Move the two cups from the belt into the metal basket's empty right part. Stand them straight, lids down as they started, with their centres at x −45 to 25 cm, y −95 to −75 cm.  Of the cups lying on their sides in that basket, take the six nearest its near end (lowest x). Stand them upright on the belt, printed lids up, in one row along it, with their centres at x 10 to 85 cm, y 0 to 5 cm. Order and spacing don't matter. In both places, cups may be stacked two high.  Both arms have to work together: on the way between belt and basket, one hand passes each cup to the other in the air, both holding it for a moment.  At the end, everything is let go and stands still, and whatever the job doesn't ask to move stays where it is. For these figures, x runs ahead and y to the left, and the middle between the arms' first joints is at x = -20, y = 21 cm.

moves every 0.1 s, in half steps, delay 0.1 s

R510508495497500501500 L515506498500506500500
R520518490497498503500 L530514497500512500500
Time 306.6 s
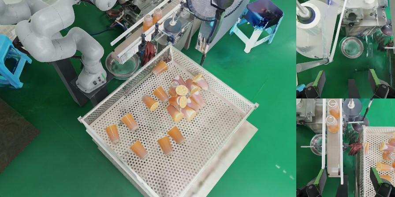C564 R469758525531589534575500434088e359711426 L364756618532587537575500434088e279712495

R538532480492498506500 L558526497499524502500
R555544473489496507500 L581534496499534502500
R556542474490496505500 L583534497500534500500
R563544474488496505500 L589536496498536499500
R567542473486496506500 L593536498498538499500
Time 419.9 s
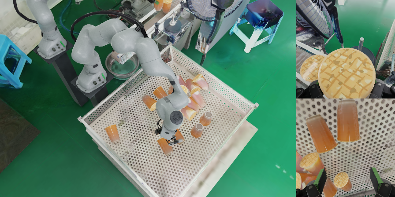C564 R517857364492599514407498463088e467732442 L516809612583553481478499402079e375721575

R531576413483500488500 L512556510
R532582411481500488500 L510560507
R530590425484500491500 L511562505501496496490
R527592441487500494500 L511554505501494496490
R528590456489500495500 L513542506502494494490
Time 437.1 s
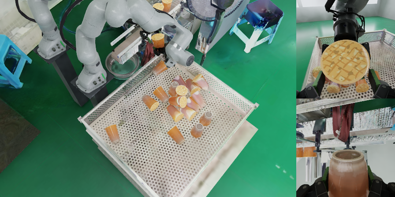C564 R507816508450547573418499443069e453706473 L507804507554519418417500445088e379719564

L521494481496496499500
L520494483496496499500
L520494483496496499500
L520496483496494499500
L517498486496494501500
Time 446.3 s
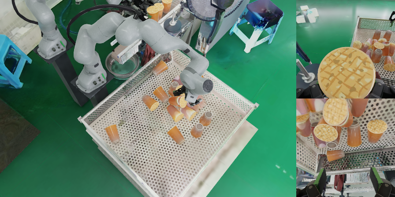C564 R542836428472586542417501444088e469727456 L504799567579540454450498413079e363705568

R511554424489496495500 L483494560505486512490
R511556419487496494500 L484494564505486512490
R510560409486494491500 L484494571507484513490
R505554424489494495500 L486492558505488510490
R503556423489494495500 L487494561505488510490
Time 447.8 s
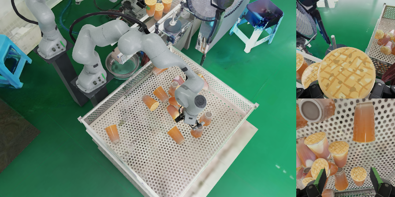C564 R546854386490598515418501443088e472737448 L499804591582551473469499405079e363706570

R489560429489496495500 L509554519
R485568433490498493500 L510560520
R487576435490498493500e504546468 L513566519
R488584431490498491500 L513570519
R487592448494498494500 L511572518
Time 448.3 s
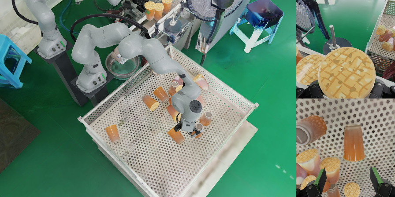C564 R545861372496600505419499442088e472742445 L499815591581552473470498405079e366710573

R487594462 L511566518
R492588479499498497500 L511556518
R500580487 L511544518
R502570492 L512534516
R501562496 L512526516
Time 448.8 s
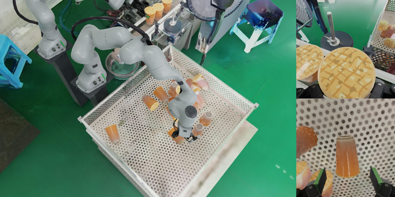C564 R543871366497600500419497441088e473748442 L499825592581552473470498405079e370715576

R501556498506500495500 L510522516
R500554500506500495500 L508520513
R499552502508500496500 L508520513
R499552504507500498500 L507520513
R501554503507500498500 L507522513
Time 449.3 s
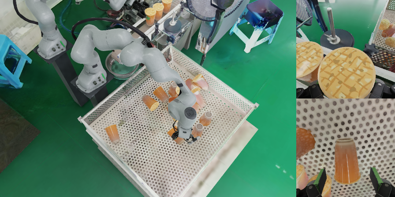C564 R543875366497600500419497441088e473751441 L499828592581552474470498405079e371717576

R501548503507500498500 L507518513
R501544504508500496500 L507514513
R499540504508502496500 L509510511
R499536504508502496500 L509506511
R499534504508502496500 L508506509
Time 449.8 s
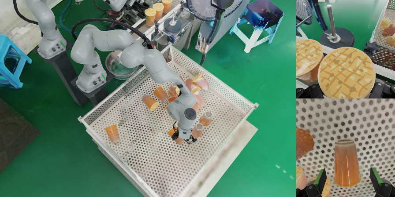C564 R543877366497600499419497441088e474753440 L500829593581552474470498404079e372718577

R499534504508502496500 L506506506
R498534506508502496500 L505506506
R498534506508502496500 L503506505
R499530504505500497500 L503506505
R501526503 L503506503
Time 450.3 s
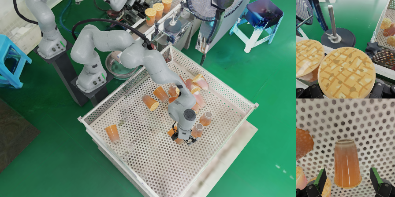C564 R543879366497600501419498442088e474753440 L500829593581552474470499404079e372718577

R501522503 L503506503
R501520504 L503504503
R499520504 L503504503
R499520504 L501502503
R499522504
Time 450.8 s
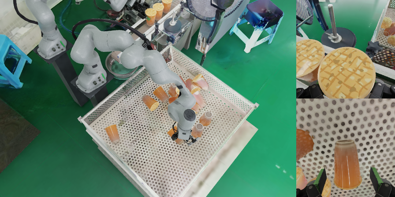C564 R543879366497600500419498441088e474754440 L500830593581552475470500404079e372718577

R499522504
R499520502
R499516502
R501514503
R501512503
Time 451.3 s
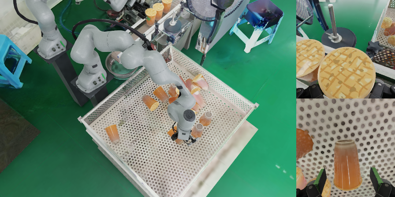C564 R543880366498600501419499441088e474755439 L500830594581553475471500404079e372719577

R501512503
R499524504 L500502500
R498534506504498499500 L500506500
R498556506 L499510497
R498572506503496499500 L499516497
R499582504 L497518497
R499584502 L497520497
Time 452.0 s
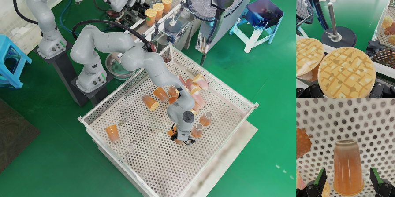C564 R542887367498600502420500440088e474759438 L500832593581553475471500404079e373719577

R502574501 L499518497
R504562499 L501514498
R504546499 L501510498
R504534499 L499510497
R504522499 L499510497498502499514
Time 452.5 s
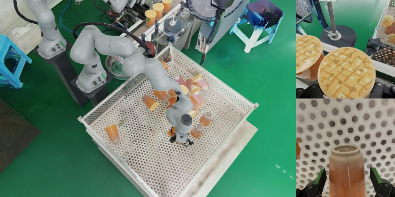C564 R542898368498600502421499439088e474767437 L500833593581553475471500404079e373720577

R504512499 L499510497497502501510
R504508499 L499508497497502501510
R502506501 L499510497497502501505
R499508502 L495514496
R499508504 L492516493
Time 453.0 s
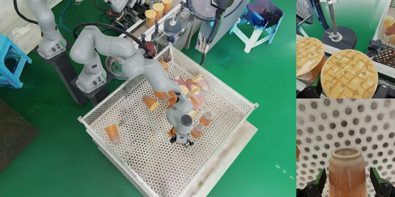C564 R543899367498600502421500439088e473769437 L501832594582552476471501404088e373720577

R499508504 L491518495
R499508504 L491518495
R499508504 L491518495
R499508502 L491518495
R499508502 L491518495
R500506500 L492516493
L492516493
R500502500500500500460 L482508497
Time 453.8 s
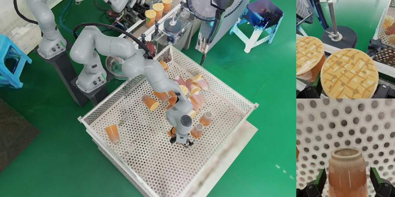C564 R543899368498600502421500439088e473769436 L500833594582552475471500404088e373720577

R499502502500500500460 L475500500
R499502502500500500460 L450486507
R499502502500500500460 L429470513
R498488499500500500460 L412446514
R500472500500500500460 L402424511
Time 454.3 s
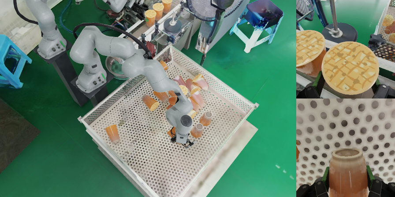C564 R543899368499600502420500439069e473769436 L496833596582552475472499404088e371718577

R500466500500500500460 L406418504
R500426500 L412408485502506501500
R500386500 L420404467500508500500
R496360507501500503490 L438418449497512501500
R486348519505500506490 L452434439496514501500
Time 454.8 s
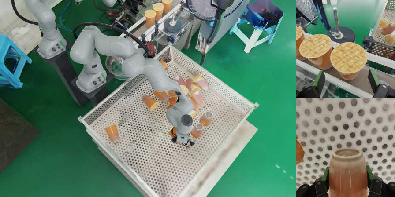C564 R545893365501600501420501440069e473765437 L486819597582550474470501405088e362708574

R475358532506500508490 L462452440496514501500
R464376556509498511490 L473468439496514499500
R454394574512498514490 L480476437494516498500
R448412580512498516490 L483480440494516498500
R445422590514498517490 L483480442496516499500
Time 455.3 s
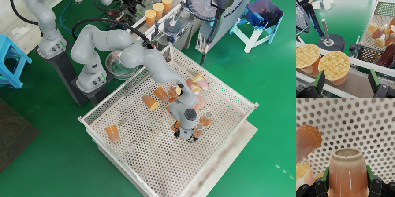C564 R546875372499600507420503440069e473750441 L485814587582547466462499407088e358703571

R443428593513498519490 L484480445496516499500
R442428599515500519490 L484478445496518499500
R446438578509500518490e482418532 L483480455498514499500
R446436578509502518490 L482480457498514499500
R445434583511502518490 L483482453498514499500
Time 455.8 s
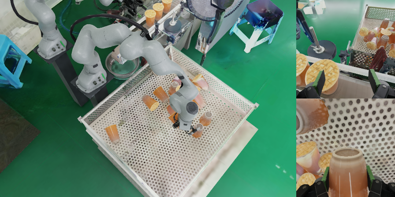C564 R542869386493599514421503439069e473741447 L486812580580544459455498411088e359703571

R443432595515502519490 L483480447498516499500
R450438581512502516490 L483484455498512499500
R451436583512502516490 L483484455498512499500
R450434587511502518490 L483484453498514499500
R445430596513502519490 L485482447498516499500
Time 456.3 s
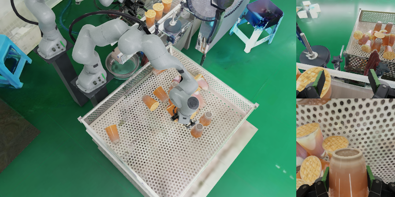C564 R538864399487596523420504440069e471734450 L487810574578540453450497414088e359703570

R450438579509502518490 L485484455500514500500
R449436583510502516490 L485486453500514500500
R446434586509502518490 L486486452498514499500
R443430595513502519490 L487484448499516497500
R448436578509500518490 L487488456498514499500
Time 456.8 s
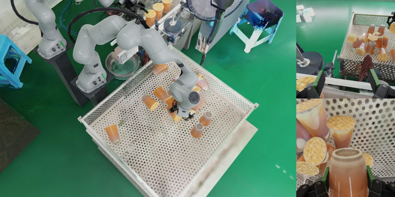C564 R535858413481593531420504441069e469729454 L488808567576537446443497418088e359703570

R448434580509500518490 L487488456501514498500
R446434584509500518490 L489490455501516498500
R443432593511502518490 L491488449499516497500
R449438576510502516490 L490492457501514498500
R448436578510500516490 L492492458501514498500
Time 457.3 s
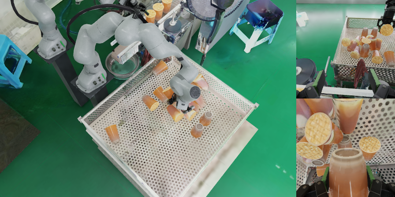C564 R532853427476589539419504441069e467724457 L488806560573534441438496422088e359703569

R445434581511500518490 L495492456499516497500
R444430591513502519490 L497490451499518496500
R449438576508502515490 L497494461499514497500
R450436579508502515490 L500494460499514497500
R448434584510502516490 L503496457499514496500
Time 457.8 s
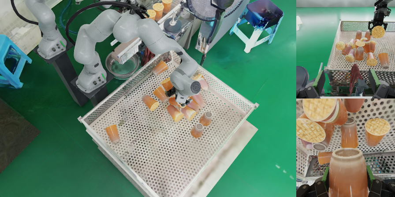C564 R528847440471584545419503441069e465720460 L488804553569532435433497426088e360703569

R445430596513502519490 L504494453499516496500
R450438579510502516490 L504496461499514496500
R451438581510504514490 L504496459499514496500
R452436586512504514490 L504496459499516496500
R449430597515504517490 L504496453500518494500
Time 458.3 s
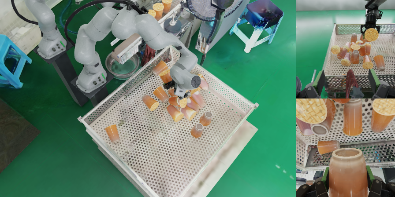C564 R524842452465579550420502440069e463717462 L489802546566528430428497431088e361704569

R455436582512504514490 L503498463499514496500
R457436585512506514490 L504496461499514496500
R455434589512506514490 L504496459500516494500
R450430600516506516490 L504494453500518494500
R455436582512504514490 L506496462500514494500
